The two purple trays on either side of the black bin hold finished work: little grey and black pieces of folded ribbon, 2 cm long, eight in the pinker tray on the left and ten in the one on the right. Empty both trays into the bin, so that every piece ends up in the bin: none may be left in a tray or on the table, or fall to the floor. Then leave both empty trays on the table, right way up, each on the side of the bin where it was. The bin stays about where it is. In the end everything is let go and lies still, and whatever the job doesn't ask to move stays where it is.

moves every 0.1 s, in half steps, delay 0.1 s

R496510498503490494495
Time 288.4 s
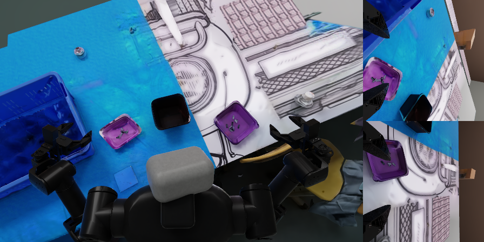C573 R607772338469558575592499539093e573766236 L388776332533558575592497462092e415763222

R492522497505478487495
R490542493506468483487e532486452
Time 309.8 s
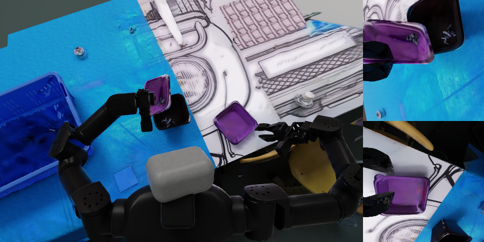C573 R592806331447582521443447563039e627706255 L457780369489587547401491493002e398730289

L527490500532536523498
L524494491530538518498e474496480
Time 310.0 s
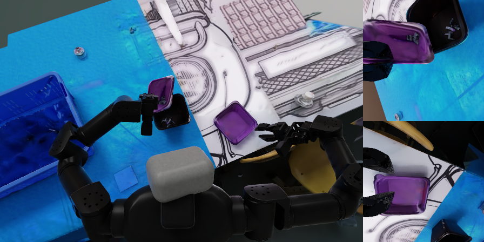C573 R592806331447582521443447563039e627706255 L460778370489580559402483505002e398730289

L519496488532536517498e466496474
L512494484533536516498
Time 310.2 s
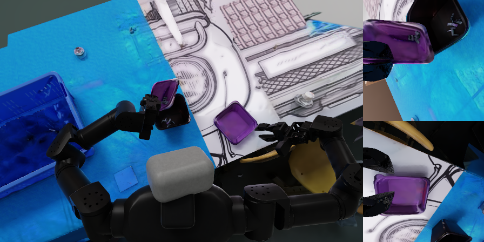C573 R592806331447582521443447563039e627706255 L463777370493572569404476515002e395730287

L512498478532536514498
L507498478531532510498
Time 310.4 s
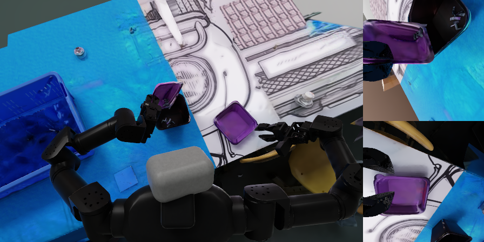C573 R592806331447582521443447563039e627706255 L465776369499562579408468524002e391729283

L505502476528532507498
L498504477528530507498
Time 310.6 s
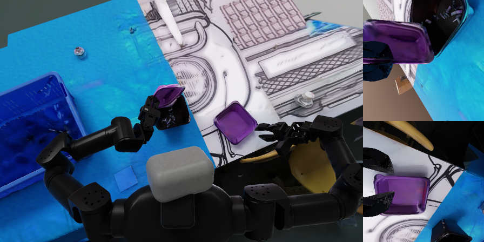C573 R592806331447582521443447563039e627706255 L466775367507552585413462531002e387729278

L493506477527528505498
L491510476525530501498
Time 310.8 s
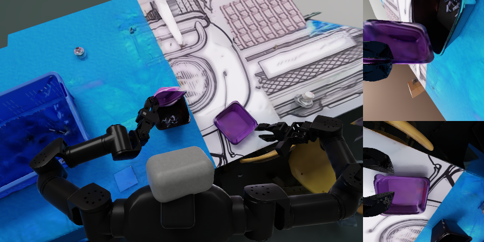C573 R592806331447582521443447563039e627706255 L467774366516542589417457535002e382727272

L488512478525530501498
L482518481523526501498
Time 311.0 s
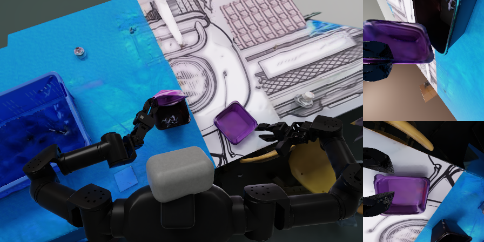C573 R592806331447582521443447563039e627706255 L467773364530530591422452541002e377725265

L481520485521522500498
L482518492511512500498
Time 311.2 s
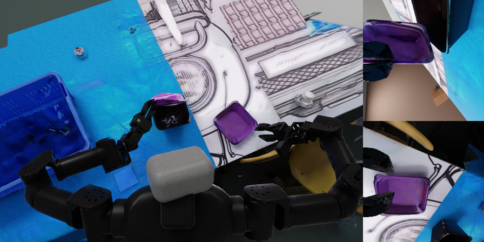C573 R592806331447582521443447563039e627706255 L467773363536523590425450543002e375724262

L486516497
L494502500
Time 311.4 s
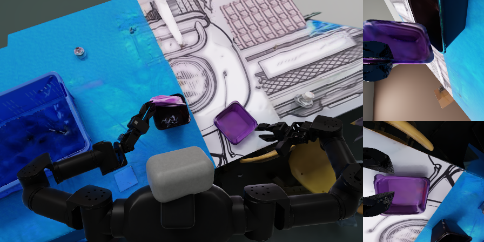C573 R592806331447582521443447563039e627706255 L465776362539521590426449544002e374724261

L496498501
hold
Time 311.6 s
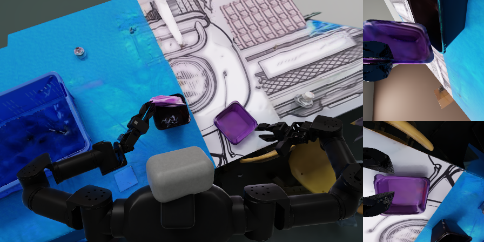C573 R592806331447582521443447563039e627706255 L465776362539521590427448544002e374723260

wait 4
L499498496496488487498
L498496491493478474498
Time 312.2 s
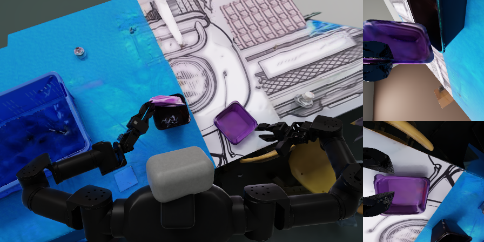C573 R592806331447582521443447563039e627706255 L463775362536521591423451541002e374724260

L505500485490474463498
L504504483489470456498
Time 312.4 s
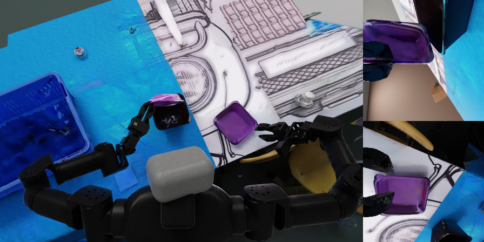C573 R592806331447582521443447563039e627706255 L463775361531520593416459537002e375726260

L500510479488468454498
L495512477486468456498
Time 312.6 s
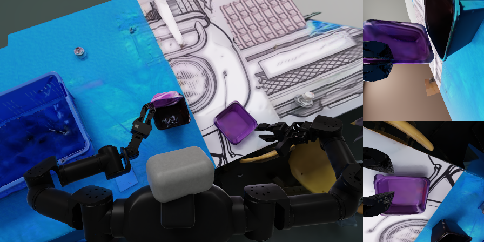C573 R592806331447582521443447563039e627706255 L463775359524518595407475528002e377730259

L491512473486468456498
L487510471489466456498
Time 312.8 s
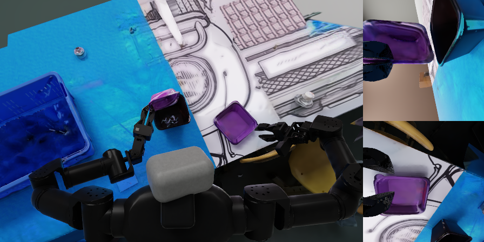C573 R592806331447582521443447563039e627706255 L462776357515520597402492517002e379734258

L483514467488466454498
L479516465488468454498
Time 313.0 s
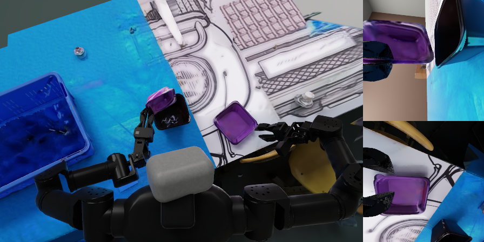C573 R592806331447582521443447563039e627706255 L460776354506521598400509504002e381737256

L473520465486466456498
L472522463486466456498e524538461
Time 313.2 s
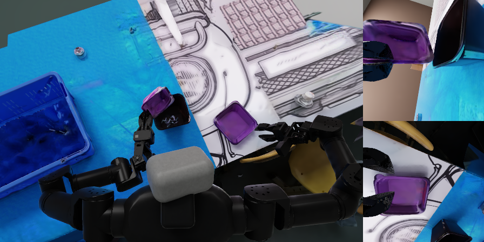C573 R592806331447582521443447563039e627706255 L457778351498525597403525491002e383741254

L472522463488468454498e524536459
L468526462488466454498
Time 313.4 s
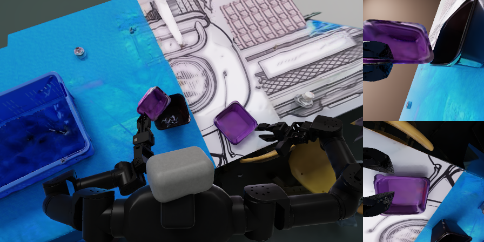C573 R592806331447582521443447563039e627706255 L453779347491530595411539479002e386745250

L465530462488466454498
L466532463488466454498
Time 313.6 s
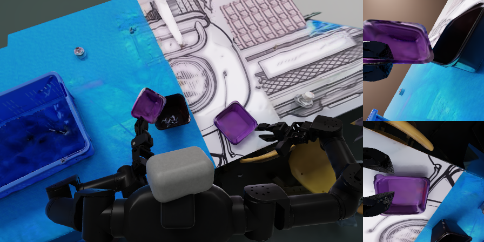C573 R592806331447582521443447563039e627706255 L449783342483537591425555464002e388748246

L465534464488466457498
L465532464486466456498
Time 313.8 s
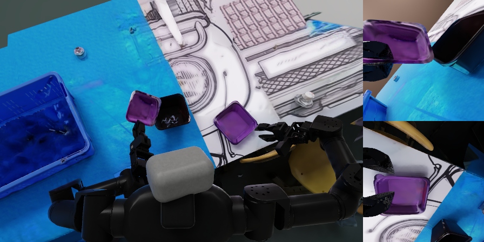C573 R592806331447582521443447563039e627706255 L445785340480542588436562455002e390750244

L465538467488466454498
L465540470489466456498
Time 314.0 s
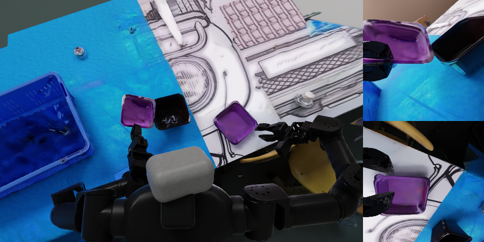C573 R592806331447582521443447563039e627706255 L441789336476550583453569445002e391751241

L466546472489468456498
L467546476489466456498
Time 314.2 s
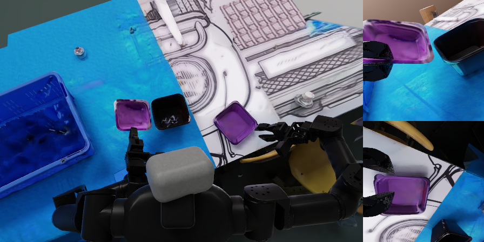C573 R592806331447582521443447563039e627706255 L437793333475557578472573438002e393753239

L470544479489466456498e516510467
L472540482489466456498e515510460
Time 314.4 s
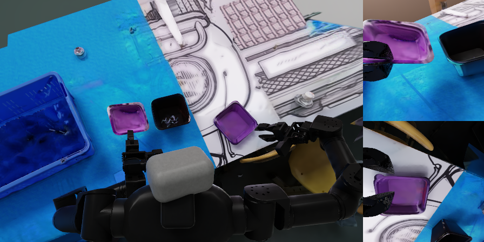C573 R592806331447582521443447563039e627706255 L433800331477566571497573431002e394754236

L470540482488464454498
L472538487491466454498
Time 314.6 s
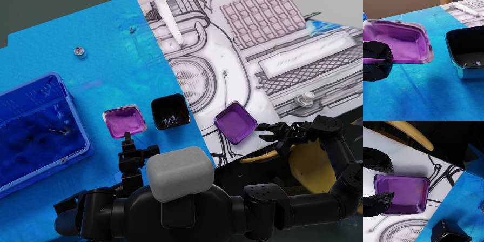C573 R592806331447582521443447563039e627706255 L431803329478572566513569429002e395754233

L471552492492466456498e525510439
L466568493491466457498e549518417
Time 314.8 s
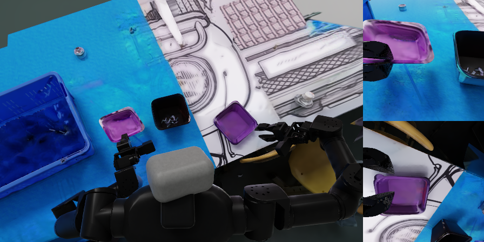C573 R592806331447582521443447563039e627706255 L429808328483577561532563429002e396754230

L469578493493476474498
L475574499499488493498
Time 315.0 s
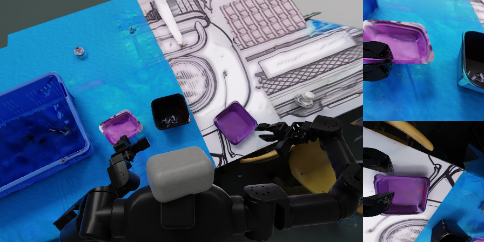C573 R592806331447582521443447563039e627706255 L425817327488581557549555432002e401757221

L495564494
L497546494
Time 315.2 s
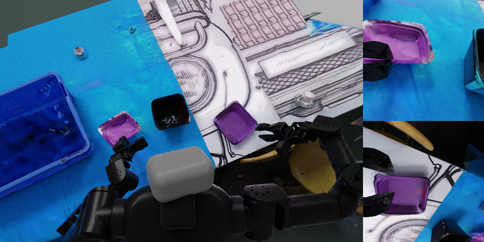C573 R592806331447582521443447563039e627706255 L425823327488581557550555433002e404757219

L499522499
L500508497
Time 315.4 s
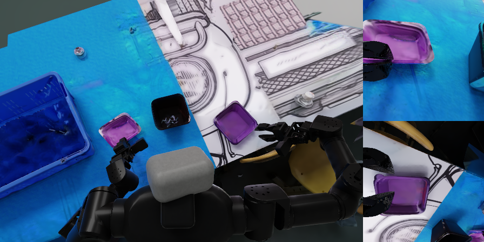C573 R592806331447582521443447563039e627706255 L424826327488581557550554433002e405758218

hold
L503502500
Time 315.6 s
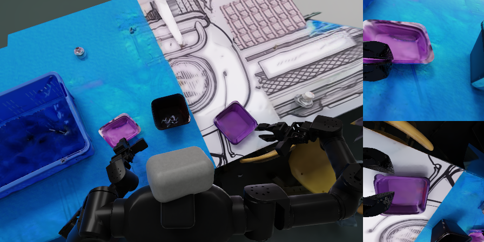C573 R592806331447582521443447563039e627706255 L424827327488582557550554433002e405758218

L504502499
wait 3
L501500499499500499528
L501498499499500499528
L500490494500500500533
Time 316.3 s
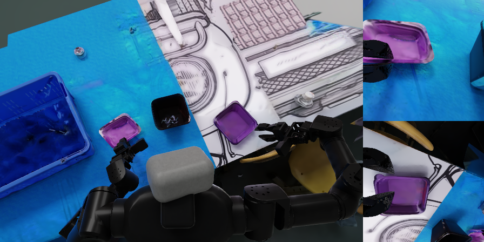C573 R592806331447582521443447563039e627706255 L425827326488582556550554432013e405758218

L500482489500500500519
L505460473500500500510
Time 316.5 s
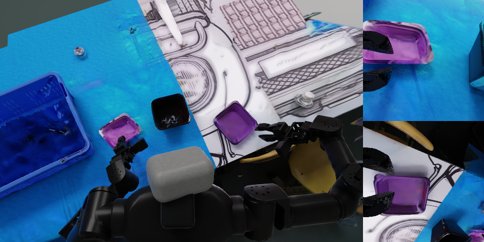C573 R592806331447582521443447563039e627706255 L424826326488582556551554433032e405758217

L510442464
L513430464
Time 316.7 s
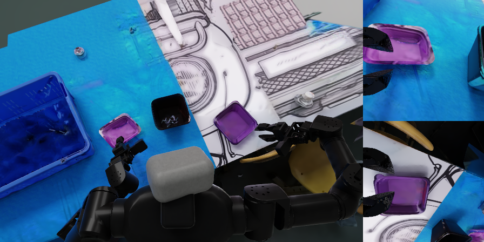C573 R592806331447582521443447563039e627706255 L424821323488582556551554433038e403756216

L513426467
L511438476e496494490
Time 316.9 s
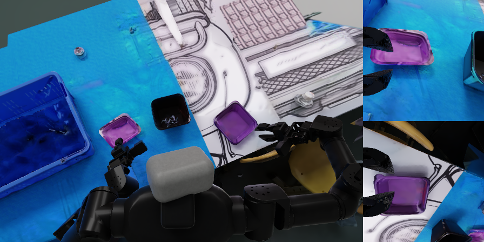C573 R592806331447582521443447563039e627706255 L425814319487582556551554433038e401755215

L512452486e512500484
L505480490
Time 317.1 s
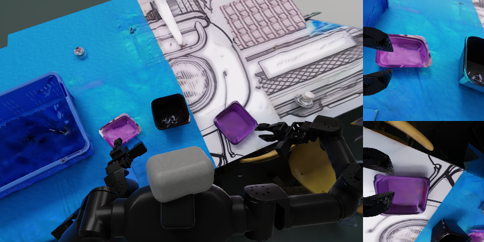C573 R592806331447582521443447563039e627706255 L426807317488581557550554433038e400754215

L501494499
hold
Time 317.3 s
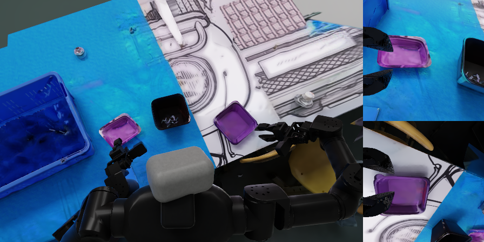C573 R592806331447582521443447563039e627706255 L426806317488581557550554433038e401754214

hold
hold
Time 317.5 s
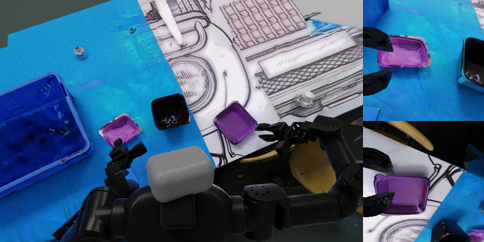C573 R592806331447582521443447563039e627706255 L426806317488581557550554433038e401754214

hold
hold
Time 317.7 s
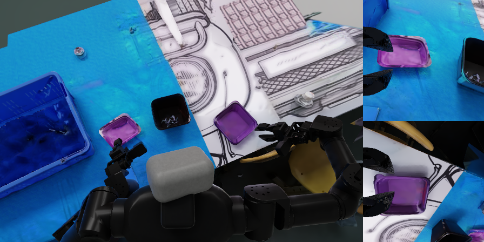C573 R592806331447582521443447563039e627706255 L426806317488582557550554433038e401754214

hold
hold
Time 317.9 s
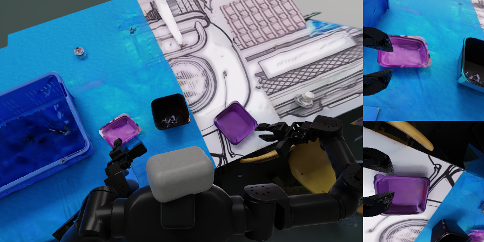C573 R592806331447582521443447563039e627706255 L426806317488582557550554433038e401754214

hold
hold
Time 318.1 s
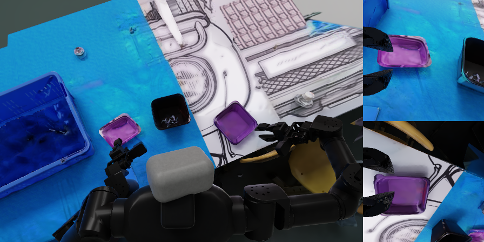C573 R592806331447582521443447563039e627706255 L426806317488582557550554433038e401754214

hold
hold
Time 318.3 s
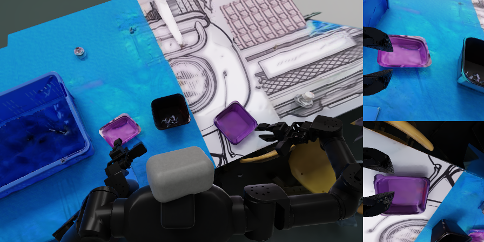C573 R592806331447582521443447563039e627706255 L426806317488582557550554433038e401754214

hold
hold
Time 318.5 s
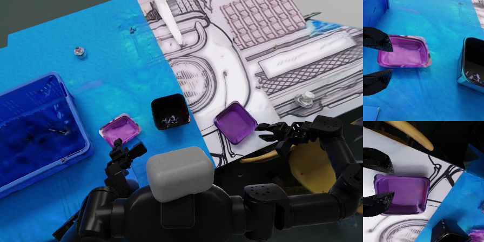C573 R592806331447582521443447563039e627706255 L426806317488582557550554433038e401754214

done
